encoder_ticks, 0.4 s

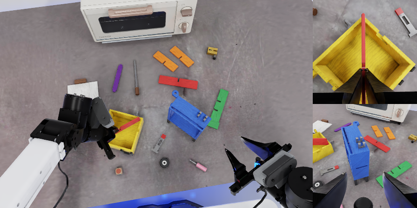R joints 26 28 30 -28 0 -1, 225 -196 189, 79 39 -47, 44 -90 0, 48. L joints -19 101 67 -36 23 45, 338 114 69, 17 -46 -87, -93 -37 1, 5. Camera 153 10 764, 34 -4 -94, -14 -99 0
2345,2366,2386,1732,2048,2040,48,1828,3193,2805,1639,2308,2557,5

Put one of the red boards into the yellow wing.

2345,2366,2386,1732,2048,2040,48,1823,3186,2832,1608,2305,2552,0
